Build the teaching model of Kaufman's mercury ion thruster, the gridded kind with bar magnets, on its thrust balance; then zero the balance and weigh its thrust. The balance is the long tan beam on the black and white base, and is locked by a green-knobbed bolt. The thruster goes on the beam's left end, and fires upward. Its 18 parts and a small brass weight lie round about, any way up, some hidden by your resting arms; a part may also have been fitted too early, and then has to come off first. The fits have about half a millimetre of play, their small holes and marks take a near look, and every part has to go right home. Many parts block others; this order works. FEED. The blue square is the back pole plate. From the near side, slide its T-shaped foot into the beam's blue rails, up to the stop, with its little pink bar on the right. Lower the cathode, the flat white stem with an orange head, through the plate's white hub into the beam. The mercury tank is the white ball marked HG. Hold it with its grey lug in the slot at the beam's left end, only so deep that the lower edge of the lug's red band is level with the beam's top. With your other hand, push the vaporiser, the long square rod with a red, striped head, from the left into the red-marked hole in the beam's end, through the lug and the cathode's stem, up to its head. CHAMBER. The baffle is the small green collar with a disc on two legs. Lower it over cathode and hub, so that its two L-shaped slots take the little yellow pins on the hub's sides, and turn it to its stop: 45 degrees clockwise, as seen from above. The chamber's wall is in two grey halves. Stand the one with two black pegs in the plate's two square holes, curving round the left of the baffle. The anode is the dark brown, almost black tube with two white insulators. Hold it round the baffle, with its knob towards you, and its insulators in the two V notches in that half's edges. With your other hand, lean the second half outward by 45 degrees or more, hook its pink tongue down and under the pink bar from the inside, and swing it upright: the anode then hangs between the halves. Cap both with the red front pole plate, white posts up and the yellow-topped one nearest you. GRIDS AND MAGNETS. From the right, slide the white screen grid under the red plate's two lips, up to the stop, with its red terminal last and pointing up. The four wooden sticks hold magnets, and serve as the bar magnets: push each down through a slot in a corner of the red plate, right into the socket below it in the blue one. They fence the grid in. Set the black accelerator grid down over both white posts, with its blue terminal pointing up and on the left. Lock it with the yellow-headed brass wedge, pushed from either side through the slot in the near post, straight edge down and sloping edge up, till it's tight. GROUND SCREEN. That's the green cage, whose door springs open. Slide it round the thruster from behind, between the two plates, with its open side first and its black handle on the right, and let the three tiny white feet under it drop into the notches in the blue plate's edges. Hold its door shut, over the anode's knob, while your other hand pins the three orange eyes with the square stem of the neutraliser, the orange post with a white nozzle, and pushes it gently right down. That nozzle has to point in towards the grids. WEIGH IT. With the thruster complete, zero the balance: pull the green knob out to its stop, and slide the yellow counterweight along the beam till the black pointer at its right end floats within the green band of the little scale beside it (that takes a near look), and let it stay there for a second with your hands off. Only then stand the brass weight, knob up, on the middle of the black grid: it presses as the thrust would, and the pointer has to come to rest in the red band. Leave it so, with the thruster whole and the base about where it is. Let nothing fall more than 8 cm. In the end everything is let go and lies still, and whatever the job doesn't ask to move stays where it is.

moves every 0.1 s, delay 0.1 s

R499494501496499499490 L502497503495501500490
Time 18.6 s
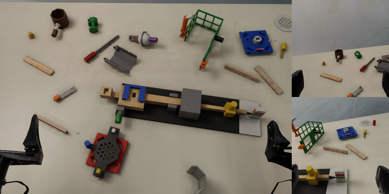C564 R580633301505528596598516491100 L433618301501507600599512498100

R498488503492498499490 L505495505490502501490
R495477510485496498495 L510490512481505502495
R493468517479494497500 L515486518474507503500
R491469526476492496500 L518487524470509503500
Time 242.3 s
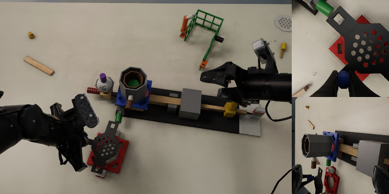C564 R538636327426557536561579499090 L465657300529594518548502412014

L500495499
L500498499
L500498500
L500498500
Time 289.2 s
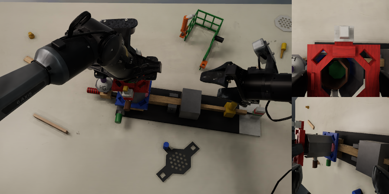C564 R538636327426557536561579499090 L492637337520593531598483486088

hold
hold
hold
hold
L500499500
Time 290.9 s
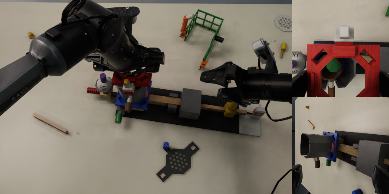C564 R538636327426557536561579499090 L493629336520594529598484487088

L496493502
L496493502
L496493502
L497495502
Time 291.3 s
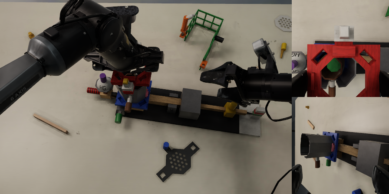C564 R538636327426557536561579499090 L493628336520594529598483487088

L498497501
hold
hold
hold
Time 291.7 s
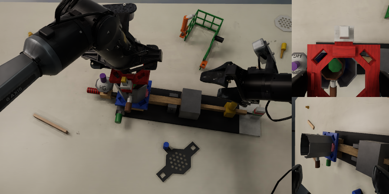C564 R538636327426557536561579499090 L492627337520593530598483487088

hold
R493501497497498499460 L493501504
R486501494494495498460 L485501507
R476501491489492494460 L470502513500500501490
R470502489486490490478 L459503515
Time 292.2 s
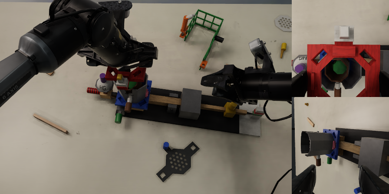C564 R535636326426559532562579497049 L488626339520593531598484487088

R468502489485491487491 L451504516499500501490
R469502489485493484500 L447504515
R469502492488496482500 L446503511
R468503495491499481500 L445503508
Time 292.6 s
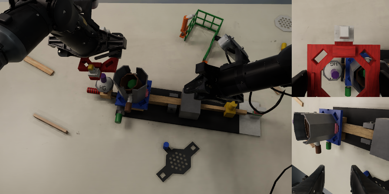C564 R524636321432573512573569493034 L471627345518593532598485488088

R463507499496501481500 L447503505
R458511501500503481500 L448502503499502500490
R451511501504504484500 L460502500
R446509501507505487500 L470502498
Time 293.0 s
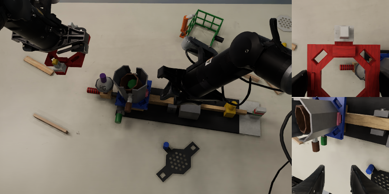C564 R511638318450586506586551491034 L452626347518593532598485488088

R452504501508504492500 L485503497
R460501501508503496500 L496503496
R477499502506502499500 L502503496
R489498505505502500500 L503503496
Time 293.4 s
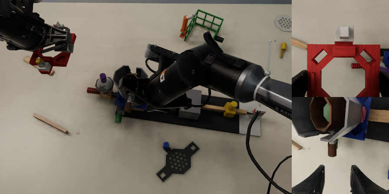C564 R496641315459590512590542492034 L446626347518593532598485486088

R496497506504501500500 L503503497
R497497506503501501500 L503504497
R497497505 L502503498
R497497505 L501502498
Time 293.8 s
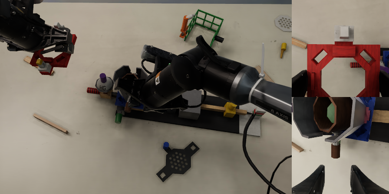C564 R495641316460590514590542492034 L446626347519593531598485487088

R498497504
R499498503
hold
hold
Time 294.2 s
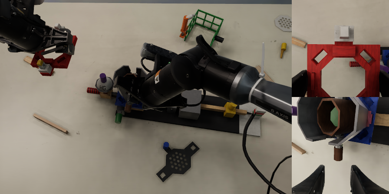C564 R495641317459590516590543492034 L446627346519593530598484487088

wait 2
R498504500
R496508501
R493516503
R490522504500499500500
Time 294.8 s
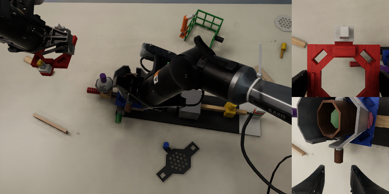C564 R494642318459590517590543492034 L446627346519593530598484487088

R488525504499499500494
R488525503499499500494
R489520501
R490515501
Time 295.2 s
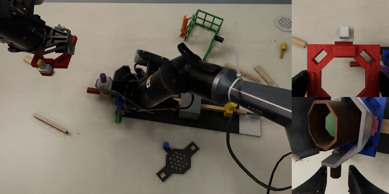C564 R491651319460590516591542492028 L446627346519593530598484487088

R493509500
R494506500
R496502499
R497501498
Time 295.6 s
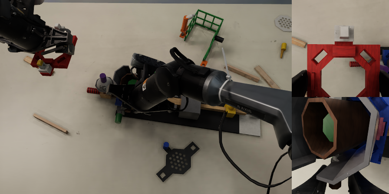C564 R489654320460590516591542492028 L446627346519593530598484487088

R498499498
R498499498
R498499498
R498499498
R498500499
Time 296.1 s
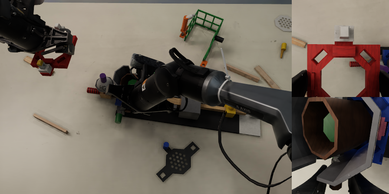C564 R489654320460590516590542492028 L446627346519593530598484487088

R499500499
hold
hold
hold
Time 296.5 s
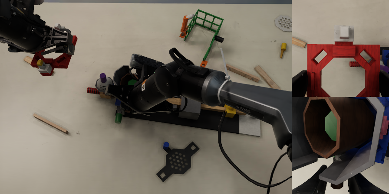C564 R489654319459590516590543492028 L446627346519593530598484487088

R500500500500500500491
R500500500500500500491
R500500500500500500477
R500500500500500500481
R500500500500500500487
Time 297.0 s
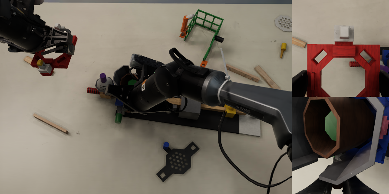C564 R489654319459590516590543492014 L446627346519593530598484487088

R500500500500500500487
R500500500500500500487
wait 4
R501498500499500502490
R501497501498500504490
R501496500498500507490
R502496500498500508490
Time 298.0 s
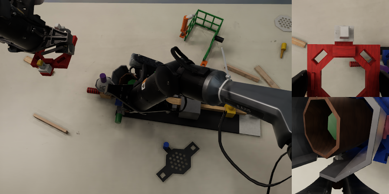C564 R488654319456589515589545493014 L446627346519593530598484487088

R502495500499501509490
R502494499499501509490
R502494499499501509490
R502494499499501509490
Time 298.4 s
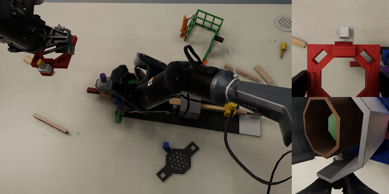C564 R487653319448584513584553491014 L446627346519593530598484487088

R503494499499500510490
R503494500500500510490
R503494500500500509490
R503494500500501507490
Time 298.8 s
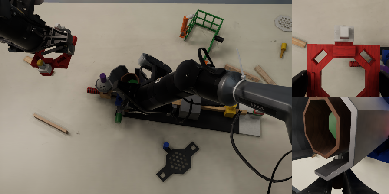C564 R487652319439579512578562490014 L446627346519593530598484487088

R503494500501501507490
R503494500501500507490
R503495500501500505490
R503495500
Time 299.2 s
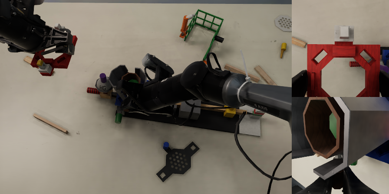C564 R487651319434574512573567490014 L446627346519593530598484487088

R503496499
R503496499
R503496499
R502497499
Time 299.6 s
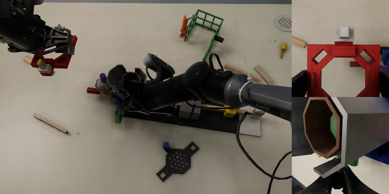C564 R487651319433573513572568490014 L446627346519593530598484487088

R502498499
hold
hold
hold
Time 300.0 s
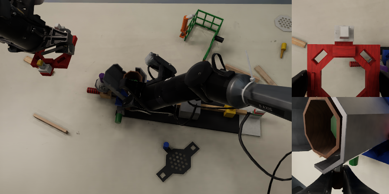C564 R488650320433573513572569490014 L446627346519593530598484487088

hold
L502507507501501501490
L504514513501502502490
L507529526502504505490
L509541536502506507490
L510549542504507508490
L511551544505508509490
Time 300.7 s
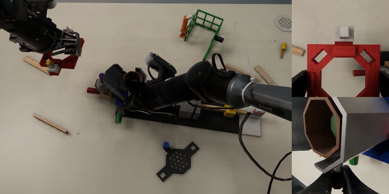C564 R488650319432573513572569490014 L448637353517594529598488483088

L513553541505509509490
L514554538505509509490
L513550531505508507490
L511546525505507506490
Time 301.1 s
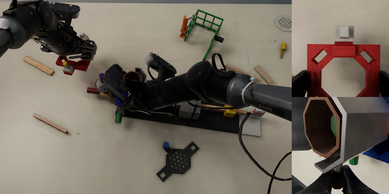C564 R488650319432573513572569490014 L452656364511595529597496474088

L507538517504505504490
L504532512504503502490
L503523508503502501490
L502519505
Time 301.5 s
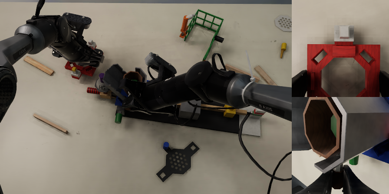C564 R488650319432573513572569490014 L454669368509595531595501470088

L502514503
L503511502
L503507502
L503505501
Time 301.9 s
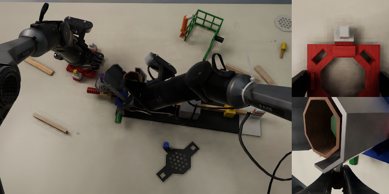C564 R488650319432573513572569490014 L454672369509594532595501469088

L502504501
L503504501
L503503501
L503503501
L502503501
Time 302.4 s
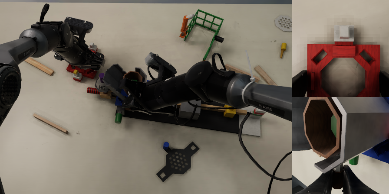C564 R488650319432573513572569490014 L454673369509594532595501469088

L501502500
hold
hold
hold
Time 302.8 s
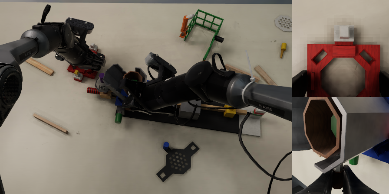C564 R488650319432573513572569490014 L454673369509594532595501469088

L500500500500500500514
L500500500500500500513
L500500500500500500511
hold
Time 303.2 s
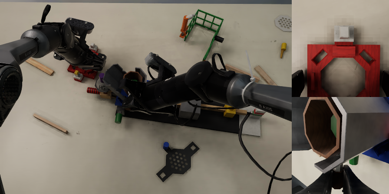C564 R488650319432573513572569490014 L454673369509594533595501469099

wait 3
L498495498
L496490497
L495479493
L494469490500498500500
L497465486497492496487
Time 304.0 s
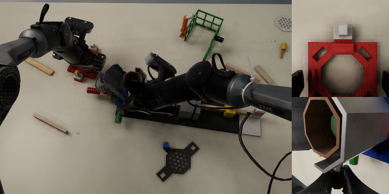C564 R488650319432573513572569490014 L454670368510594533595501468099

L498465484495487493487
L503469480490477488493
L508471477487469483500
L514471475484463480500
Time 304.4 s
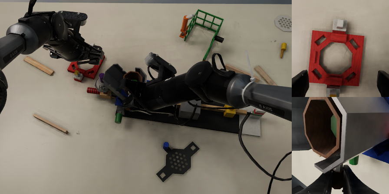C564 R488650319432573513572569490014 L455660363512595529598492483087

L518469475483461479500
L519468475482461479500
L519468475481461480500
L521472475479462480500
